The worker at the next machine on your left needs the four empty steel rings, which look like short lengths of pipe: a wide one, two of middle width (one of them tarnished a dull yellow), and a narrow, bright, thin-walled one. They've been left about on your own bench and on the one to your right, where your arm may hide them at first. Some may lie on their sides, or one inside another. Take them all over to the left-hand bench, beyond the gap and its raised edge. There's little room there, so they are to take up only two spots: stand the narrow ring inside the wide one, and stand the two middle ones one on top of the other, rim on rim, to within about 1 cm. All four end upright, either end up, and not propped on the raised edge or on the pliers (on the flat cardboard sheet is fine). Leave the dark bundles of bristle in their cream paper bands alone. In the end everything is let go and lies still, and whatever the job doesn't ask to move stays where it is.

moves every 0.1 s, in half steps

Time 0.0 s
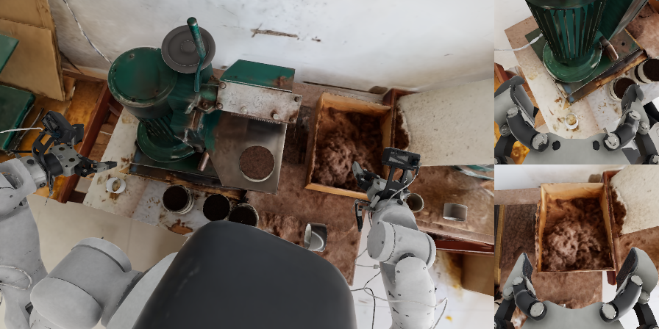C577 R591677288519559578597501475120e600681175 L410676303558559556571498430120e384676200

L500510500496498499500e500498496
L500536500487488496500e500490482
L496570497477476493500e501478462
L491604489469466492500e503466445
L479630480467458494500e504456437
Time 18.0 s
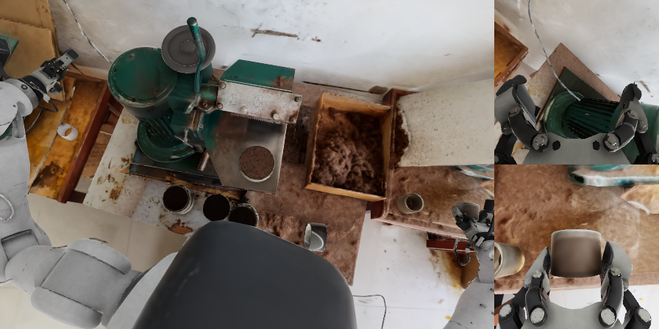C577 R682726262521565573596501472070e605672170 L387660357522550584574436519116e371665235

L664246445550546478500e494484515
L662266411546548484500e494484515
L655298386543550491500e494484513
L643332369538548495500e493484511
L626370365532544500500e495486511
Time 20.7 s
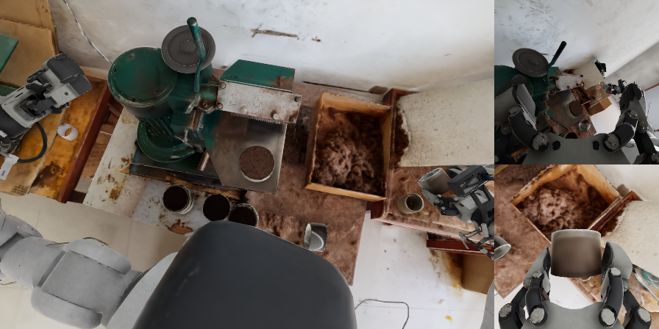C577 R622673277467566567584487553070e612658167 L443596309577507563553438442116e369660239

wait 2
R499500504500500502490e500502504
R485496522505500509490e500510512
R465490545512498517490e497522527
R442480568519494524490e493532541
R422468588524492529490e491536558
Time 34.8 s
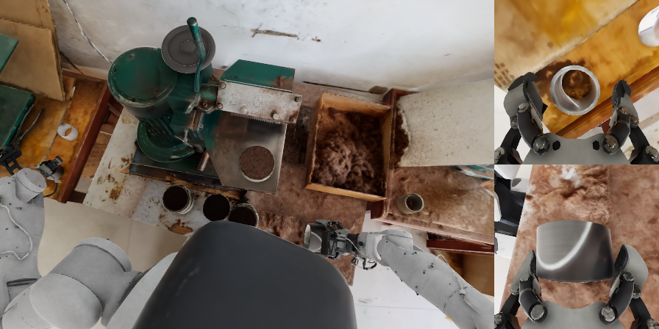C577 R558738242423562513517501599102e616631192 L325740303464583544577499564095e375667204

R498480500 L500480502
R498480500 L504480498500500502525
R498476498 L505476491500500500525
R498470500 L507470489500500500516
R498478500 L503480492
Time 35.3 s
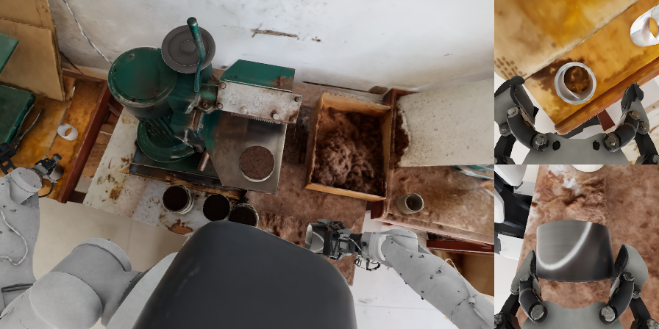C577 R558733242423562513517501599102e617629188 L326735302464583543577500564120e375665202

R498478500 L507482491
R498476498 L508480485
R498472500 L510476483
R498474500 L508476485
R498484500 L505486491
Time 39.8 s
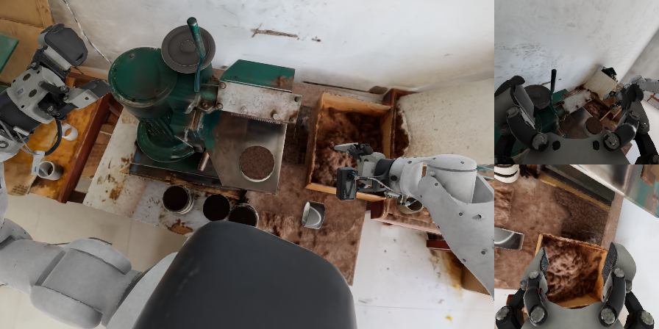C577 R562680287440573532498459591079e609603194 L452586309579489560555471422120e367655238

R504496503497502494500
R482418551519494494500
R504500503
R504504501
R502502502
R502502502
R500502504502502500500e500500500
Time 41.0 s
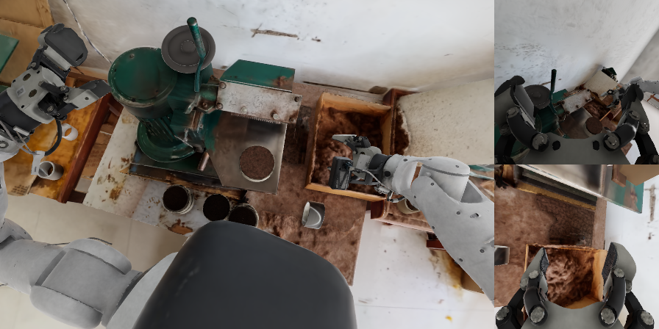C577 R557671298440563549514448584079e609604194 L452586309579489560555471422120e367655238

R485488544509534523500e506512499
R494492545505542526500e506512499
R507500543503550526500e506514497
R520514532495554525500e508516497
R534530518487560526500e508516497
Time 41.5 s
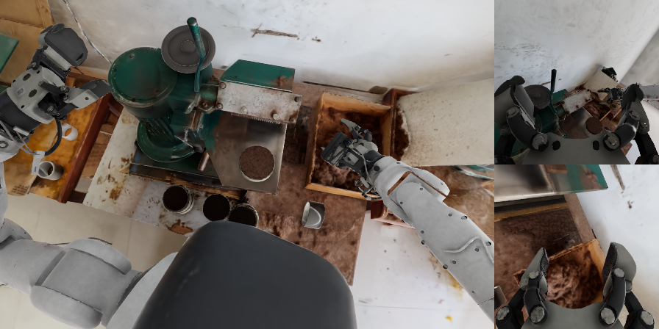C577 R561672310456550575560454565079e610607194 L452586309579489560555471422120e367655238

R545546502479564525500e508516497
R550568480471564524500e508516497
R549584458463564523500e506516497
R544598432456562522500e506516497
R533602407450558518500e506516497
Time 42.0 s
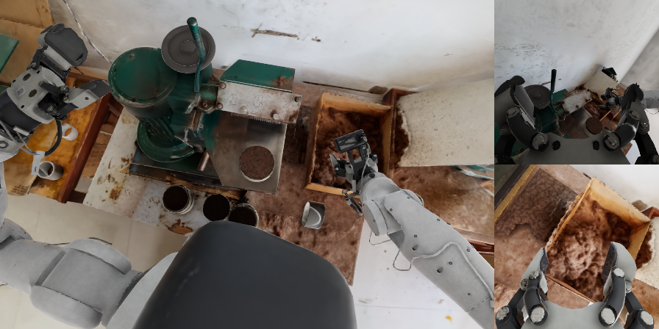C577 R574689303489565575593481531079e612610193 L452586309579489560555471422120e367655238

R520600387446554517500e505514495
R504590374446550517500e505514495
R494578370447544515500e505512495
R484562373451536512500e503510496
R479546384457530511500e503508496
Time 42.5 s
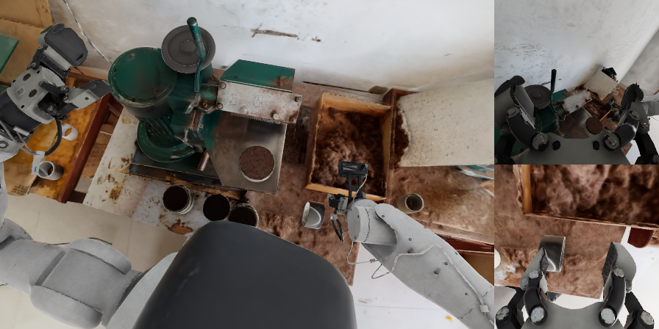C577 R576712268504594533599499488079e613613193 L452586309579489560555471422120e367655238

R480532402465524508500e503508496
R483520426472518505500e502506498
R486510455482510504500e502504498
R492502483494502503500e502502498
R498500496
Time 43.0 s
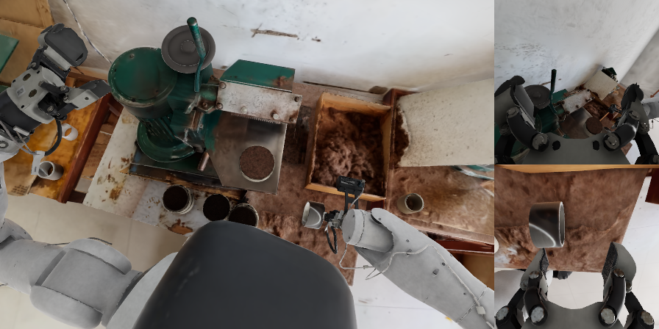C577 R574716255504599516597500477079e613614193 L452586309579489560555471422120e367655238

hold
hold
hold
R470506506500502500511
R441512513500504500511
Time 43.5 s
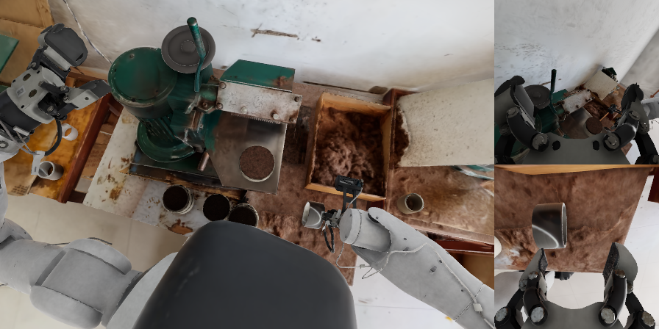C577 R571717256504599516597500475085e613615195 L452586309579489560555471422120e367655238

R429514513500500502508
R443536509e480510567
R457556507e476514569
R476552501
R490548497
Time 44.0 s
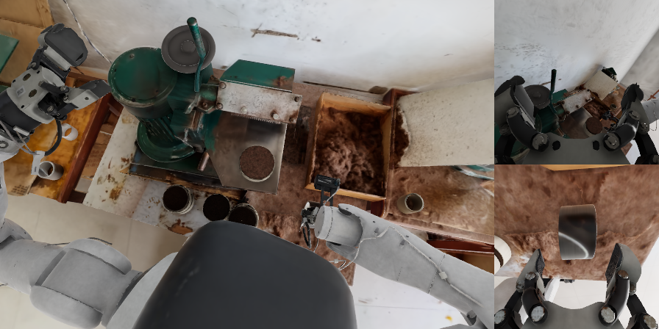C577 R560726258503599517597501476090e609619210 L452586309579489560555471422120e367655238

R496550500
R498538500e482496534
R500524496e478480533
R506508501500500496460
R504502501500500498460
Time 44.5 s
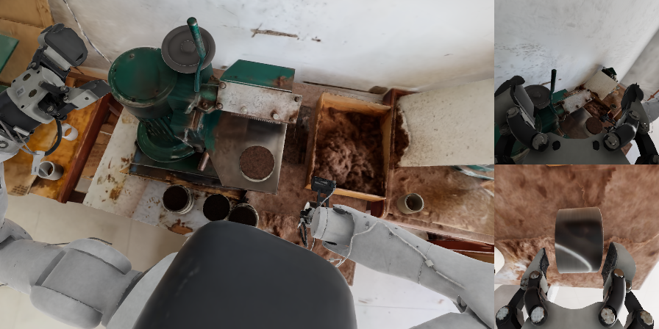C577 R559733258503599516597501475069e607620215 L452586309579489560555471422120e367655238

R500500502500500500460
R500500502500500500475
R500500500500500500481
R500500500500500500481
R500500500500500500481
R500488500
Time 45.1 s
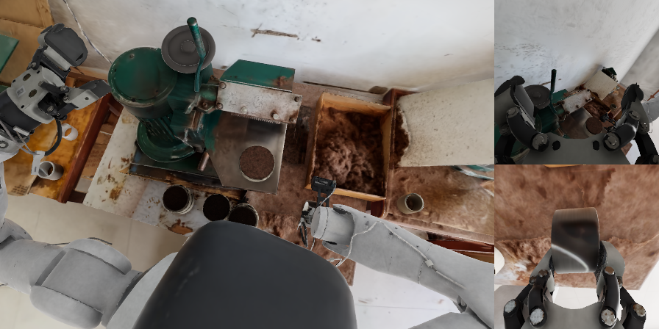C577 R560733258503599516597501475053e606619215 L452586309579489560555471422120e367655238

R500476500
R498462502
R498454502e483442496
R499450504e477432497
R506448503
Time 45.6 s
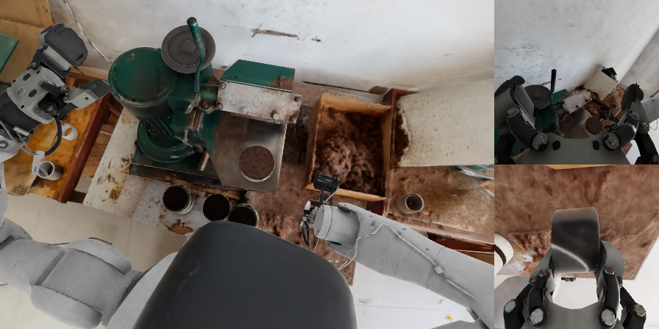C577 R559723258503599516597501475053e604610213 L452586309579489560555471422120e367655238

R502468502
R500488502e494486499
hold
hold
hold
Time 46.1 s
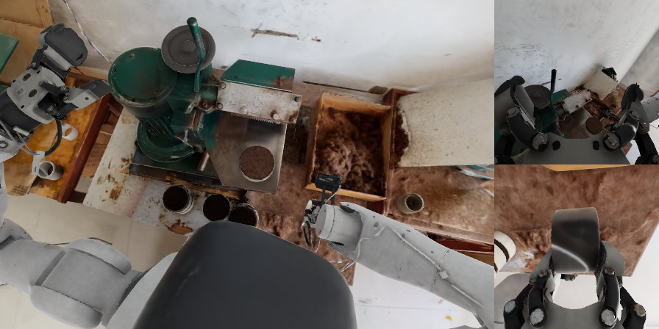C577 R560721258503599516597501475053e603606212 L452586309579489560555471422120e367655238

hold
L505504495502504504500e500500500
L516514480508512515500e499496504
L526530463512522531500e499492508
L528544450517528542500e498488512
L520556449525530551500e498486514
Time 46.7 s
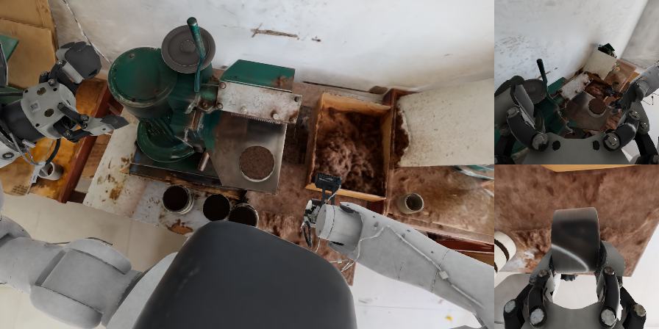C577 R560721258503599516597501475053e603606212 L458594299589505545545493411120e366653239

L505564457527528555500e498484514
L490564471527522555500e498484514
L480558486526516549500e498486512
L477544497523512539500e499490510
L482526502513506525500e499494506
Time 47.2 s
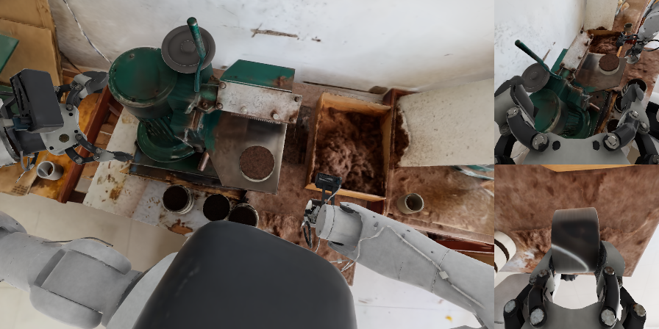C577 R560721258503599516597501475053e603606212 L455608294587535534524529407120e366650242

L492510501505502509500e500498502
L496502500
hold
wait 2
R502492502498504500490e500496498
R507474509494514503490e497486490
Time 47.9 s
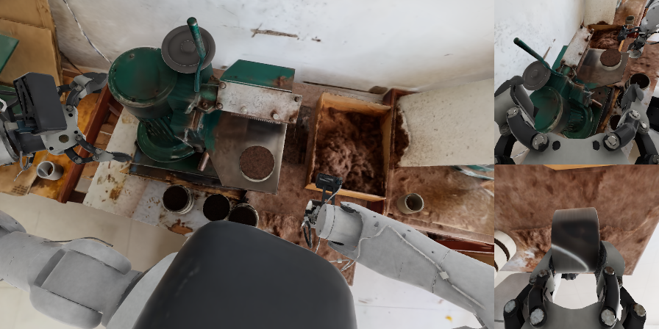C577 R560720258503599514596501473053e603605211 L454609294587537534523531408120e366650243

R511446523491526509490e495472478
R507412539490536517490e494460467
R494380549491540525490e493454457
R473350556494542535490e492452451
R450324555498538545490e489452445
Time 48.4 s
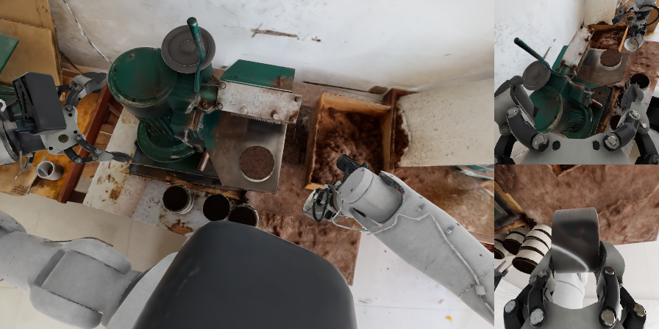C577 R555693265482598504580517443053e601595203 L454609294587537534523531408120e366650243

R436304550501532552490e489456443
R429296541504524552490e489462445
R433308529508514547490e490470451
R447340515509506539490e491478461
R471398508507504525490e495488474
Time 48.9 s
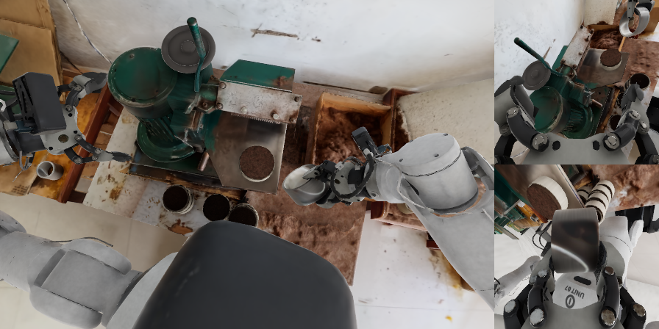C577 R539650271446583510558546433053e598587192 L454609294587537534523531408120e366650243

R491456505503502510490e499496488
R498488502
R500496502
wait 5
R495492511504498501490e497498504
R478474537512492502490e485488522
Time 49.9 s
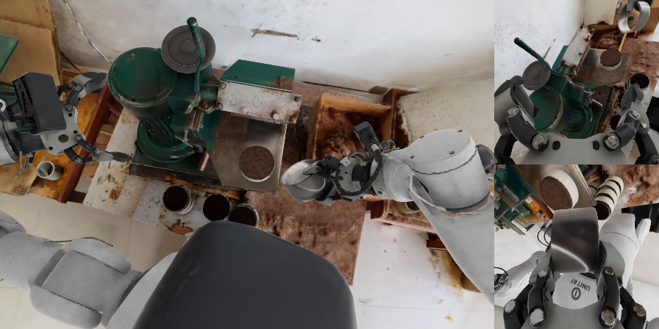C577 R537646273443581512557550435053e597586193 L454609294587537534523531408120e366650243

R450450569525482503490e464476549
R415428593535472504490e444470571
R378414602541462507490e427472590
R338408593546450510490e412480602
R309410572544442515490e400492605
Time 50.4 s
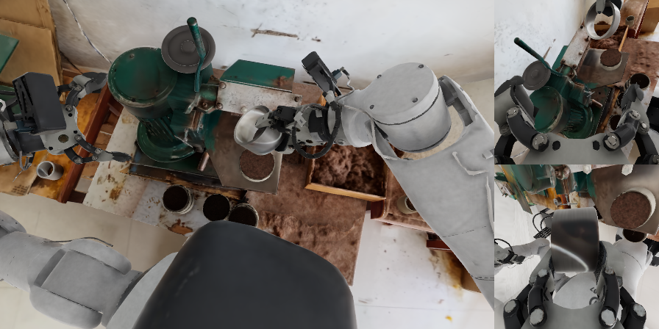C577 R513628294433572519567569471053e583580209 L454609294587537534523531408120e366650243

R292418542542438517490e392504602
R292428514539438519490e392514590
R307440490533442522490e397522575
R338454478527450523490e411526560
R378468473518462518490e431524543
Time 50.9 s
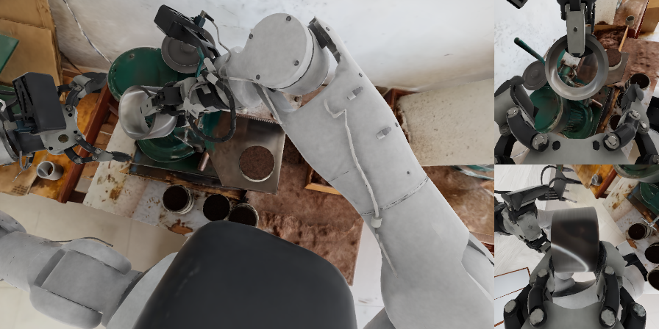C577 R462609296416554498550580532053e557584230 L454609294587537534523531408120e366650243

R427480481509478511490e459516523
R471490494505492505490e483506508
R494498501
hold
hold
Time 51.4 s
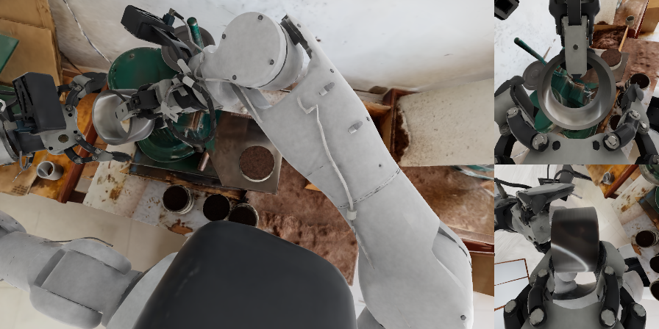C577 R455608294414551494545581538053e552586233 L454609294587537534523531408120e366650243

hold
hold
L500500500500500500460
L500500500500500500460
L500500500500500500471
L502500500500500500482
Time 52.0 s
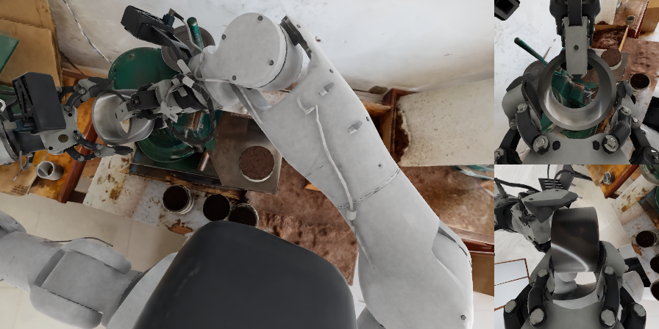C577 R455608294414551494545581538053e552586233 L454609294586537534523531408098e366650243

L502500500500500500481
L500500500500500500481
R500498502500500500537
R500498502500500500537
R500500500500500500530
R500504498500500498510
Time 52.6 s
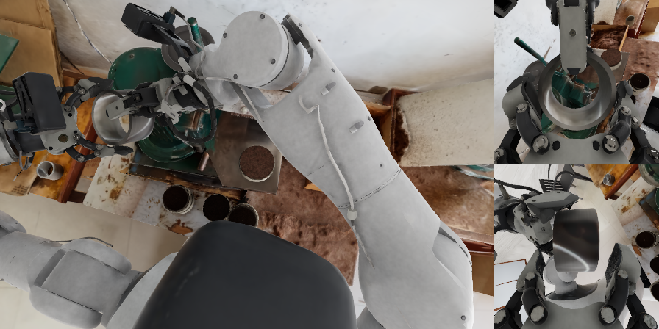C577 R455607294414550494545581538089e552586233 L454609294586537534523531408098e366650243

R500504498
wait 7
L497500508498498498490e500502500
L484500530495488493490e502506498
L463498561488476487490e503514496
L441504590482466482490e505518495
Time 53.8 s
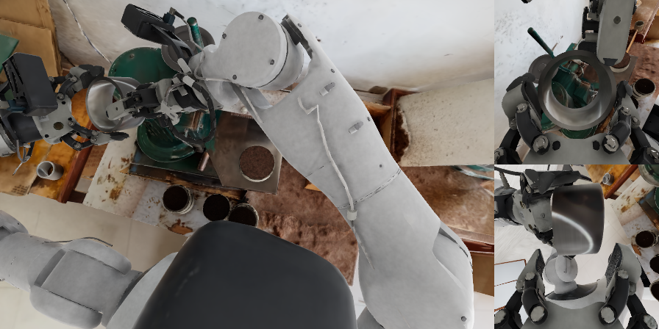C577 R456607294414551495545581538090e552586233 L449609303584534542536524410098e367652242

L420514615477456479490e507524495
L396530634472446473490e509530493
L375552643470440471490e513536492
L353580645466434472490e515538492
L336610637462430472490e517540494
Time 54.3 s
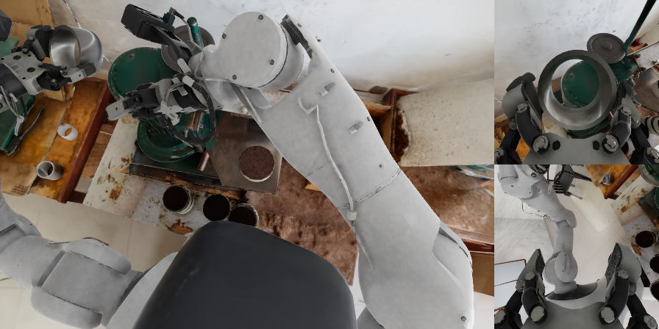C577 R455607294414551495545581538090e552586233 L417622338559533574580491440098e369660240

L324642623458426473490e519542494
L319672601457424477490e521542493
L322696573458424483490e523542493
L330712541456426487490e526542495
L344720511457432493490e526540497
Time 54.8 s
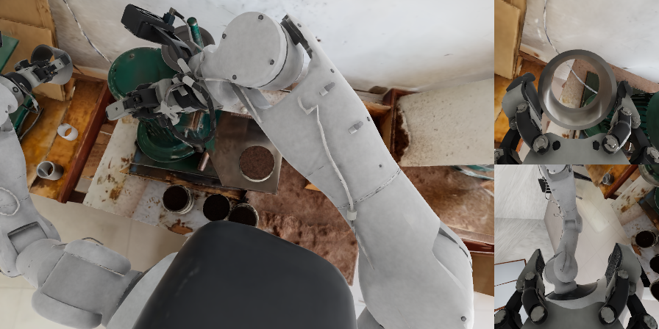C577 R455607294414551495545581538090e552586233 L371669358508558581594469513099e375670239

L361714485458436499490e526536497
L380702461460442505490e526534497
L402680446463450509490e526532497
L424658437467458510490e524528497
L440628441473466511490e522524497
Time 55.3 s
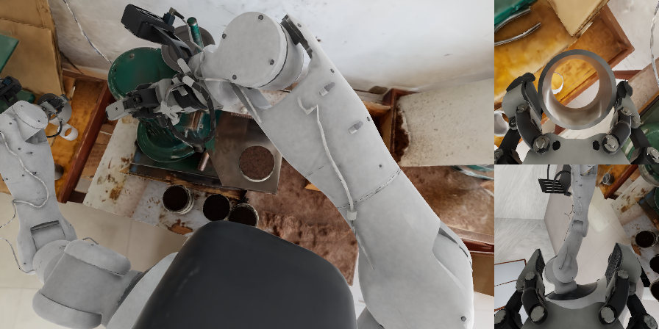C577 R455607294414551495545581538090e552586233 L342715346469579553577488563099e381678238

L457600447477474513490e518518500
L473570459483482510490e514514500
L487538475491490505490e508508501
L495514493e502502502
hold
